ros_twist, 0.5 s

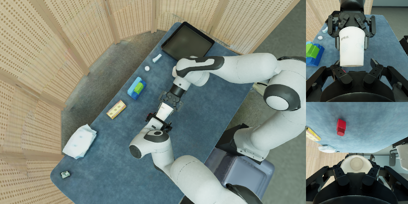R 500 -80 180, -1 91 -42, -100 -2 0, 66. L 487 -42 156, 0 -73 -69, -100 0 0, 85. Camera 398 184 1262, 16 -24 -96, -82 -57 0

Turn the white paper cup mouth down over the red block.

right_twist: {linear: {x: 0.000, y: 0.000, z: 0.000}, angular: {x: 0.00, y: 0.00, z: 0.00}}
right_gripper: {position: 0.066}
left_twist: {linear: {x: 0.000, y: 0.001, z: 0.000}, angular: {x: 0.00, y: 0.00, z: 0.00}}
left_gripper: {position: 0.085}
